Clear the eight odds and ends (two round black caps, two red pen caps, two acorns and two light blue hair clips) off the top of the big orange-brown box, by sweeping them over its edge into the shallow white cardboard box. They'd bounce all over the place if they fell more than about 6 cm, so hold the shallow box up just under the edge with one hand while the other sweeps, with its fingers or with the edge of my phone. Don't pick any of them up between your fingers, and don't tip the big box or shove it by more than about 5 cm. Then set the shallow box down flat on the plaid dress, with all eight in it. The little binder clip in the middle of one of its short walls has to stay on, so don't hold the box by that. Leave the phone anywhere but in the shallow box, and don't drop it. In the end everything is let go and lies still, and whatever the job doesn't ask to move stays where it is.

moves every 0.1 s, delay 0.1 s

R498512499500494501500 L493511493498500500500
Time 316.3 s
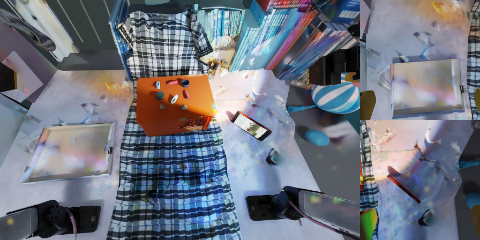C562 R599564315499588547600499504094 L406562302496587549600501506094

R496523499500489503500 L486523486497500500500
R492535498501482504500 L475540474495500499500
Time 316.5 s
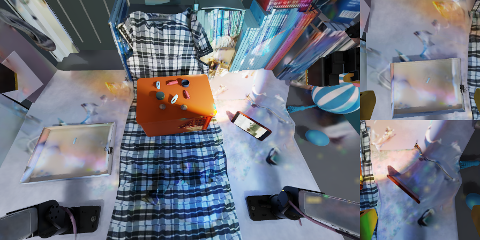C562 R599567315498589546600499506094 L405564301496588547600501507094

R490536499503478506500 L469547468495501499500
R487536501506475506500 L466551466496503499500
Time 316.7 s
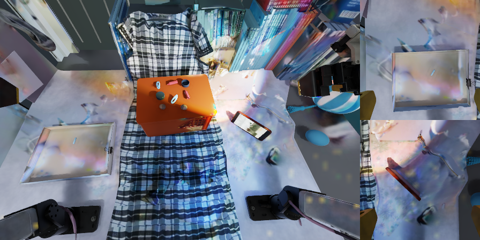C562 R598575313493590542599501513094 L400572296496591542599500511094

R486535503507473507500 L467553468497505500500
R485536504508472507500 L469554472497507500500
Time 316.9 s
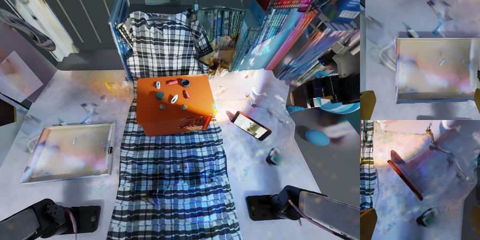C562 R597582312486591540597505523094 L393582288496593537599499514094

R486536504508472507500 L470554475497508500500
R486537504508471508500 L473553479498508501500
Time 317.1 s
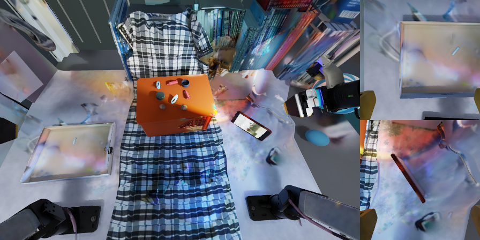C562 R596590312478590538594508534094 L388592282498595532599497515094

R486539503508471508500 L474555481498507501500
R487543504507471508500 L478557485497507501500
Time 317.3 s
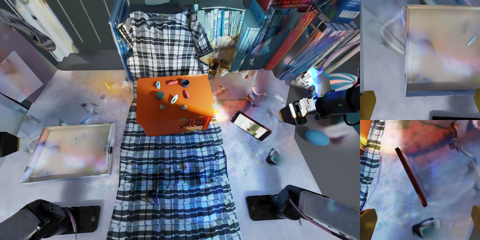C562 R595597311471589536588510546094 L384602277499596529599497514094

R487546503506472509500 L478557488497506501500
R488542503506474508500 L481551493498505502500
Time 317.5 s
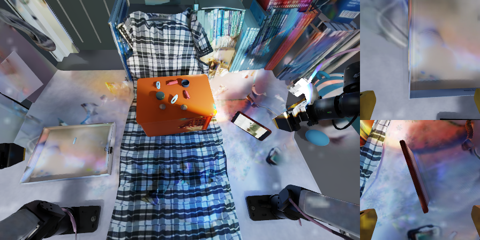C562 R593605311464587532581513557094 L381612273501597526599496513094

R490538502506476508500 L482545494498504502500
R491521502506483506500 L487526498499503503500
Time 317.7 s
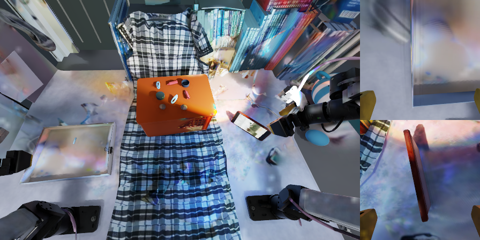C562 R593613311457586527573515566094 L379621272503597524599495512094

R493508502506490506500 L490512500500503503500
R493498501505495505500 L495502501501502503500
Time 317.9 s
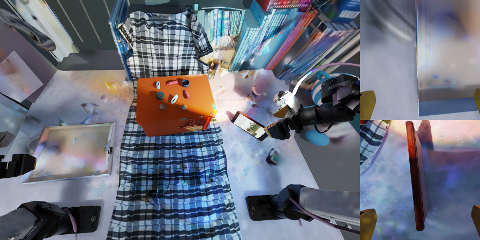C562 R592618311455585526568514572094 L377625271502597523599496511094

R493497499502497505500 L498501499
R493497497500498505500 L501501498
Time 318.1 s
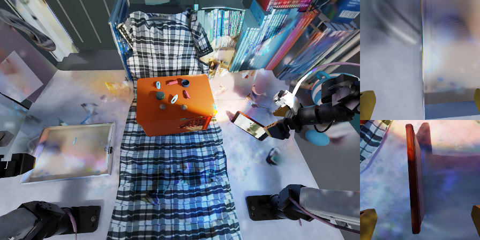C562 R592617312454585527566512574094 L376625272500597524600498510094

R493497496500498505500 L502502497
R494498496499499505500 L503501497
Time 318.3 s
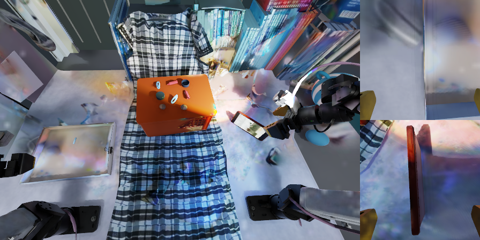C562 R592617313453584528565512575094 L376625272499597524600498509094

R495499495498500504500 L503501497
R497500496498500503500 L502500498
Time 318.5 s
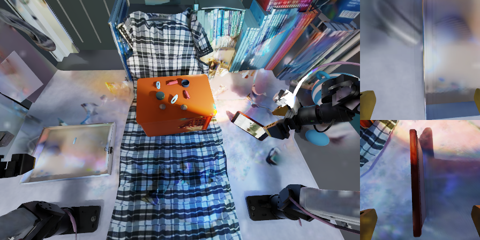C562 R591617312451583528564512576094 L376625272500597524600498509094

R498501496 L502500498
R499501498
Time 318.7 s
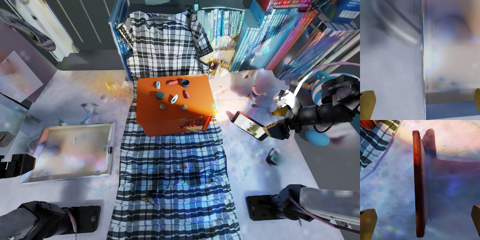C562 R591616312450582527564514576094 L376625271500597524600498509094

hold
hold
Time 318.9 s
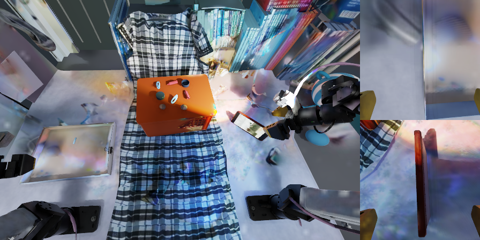C562 R590616311449582527564515575094 L376625271500597524600498509094

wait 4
R495509503 L499509503
R490518506 L499518506
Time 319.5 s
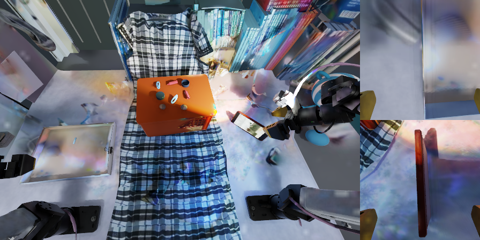C562 R590617311449582526564515575094 L376626271500597523600498509094

R486525509 L499525508
R485525514 L496528511
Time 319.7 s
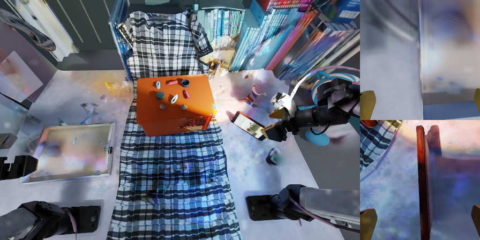C562 R589620311448582525563517575094 L377628271501597523600497509094

R488521517503502498500 L495526513
R491519518504503497500 L494524513
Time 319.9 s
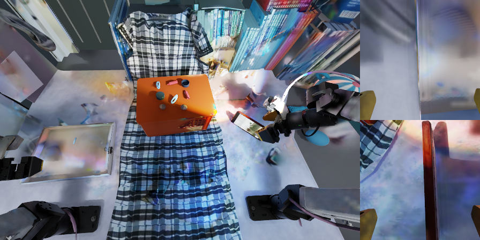C562 R585625311448582523562519576094 L378633271502597522600496509094

R496512516504503497500 L494515511
R500506513503502497500 L494508509
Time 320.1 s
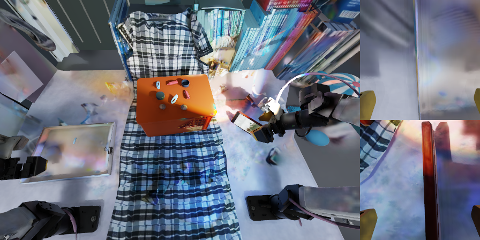C562 R583628312447582523563519576094 L378636272502597522600496508094

R503501511503502497500 L494503507
R503500508502502497500 L496503506
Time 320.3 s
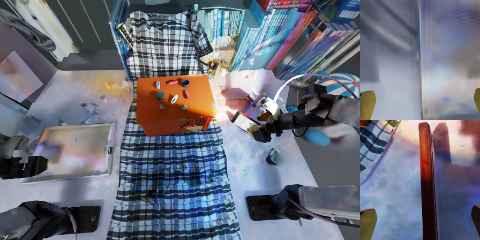C562 R583629313448582524563518575094 L377637273501597523600497509094

R503499507502501497500 L498503505
R502499506502501497500 L499502503
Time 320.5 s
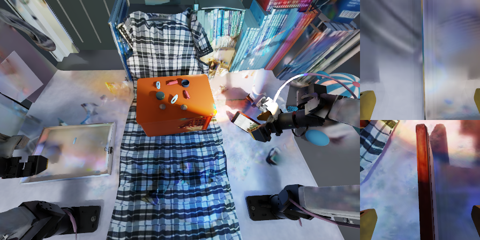C562 R583629314448582525564518575094 L376637274500597523600497509094

R502499505502500497500 L499501502
R502499504
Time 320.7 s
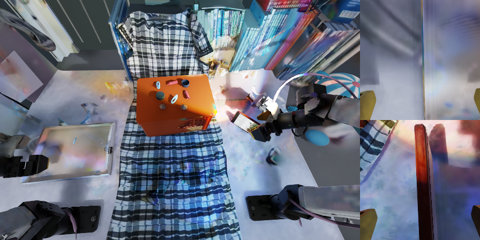C562 R583629314449582525564517575094 L376638274500597523600497509094

R502499503
R501499502
